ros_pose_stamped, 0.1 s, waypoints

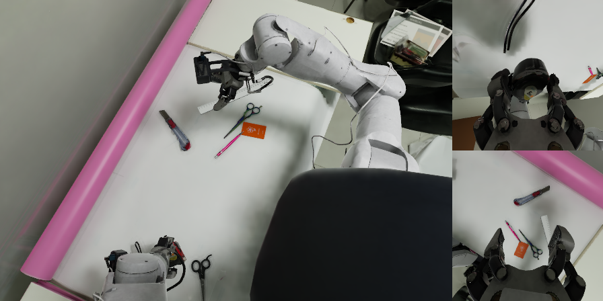R 428 -395 211, 52 34 -79, 53 -85 -1, 95. L 369 55 96, 6 -26 -96, 32 -91 26, 69. Camera 211 23 917, 15 -35 -92, -92 -39 0
right_pose: {position: {x: 0.4278, y: -0.3954, z: 0.2113}, orientation: {x: -0.908, y: -0.260, z: -0.313, w: 0.096}}
right_gripper: {position: 0.0951}
left_pose: {position: {x: 0.3690, y: 0.0551, z: 0.0964}, orientation: {x: 0.977, y: 0.166, z: 0.010, w: 0.132}}
left_gripper: {position: 0.0691}

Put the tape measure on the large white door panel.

right_pose: {position: {x: 0.4047, y: -0.3400, z: 0.2013}, orientation: {x: -0.876, y: -0.324, z: -0.327, w: 0.145}}
right_gripper: {position: 0.0948}
left_pose: {position: {x: 0.3529, y: 0.0159, z: 0.1164}, orientation: {x: 0.980, y: 0.029, z: -0.008, w: 0.194}}
left_gripper: {position: 0.0279}
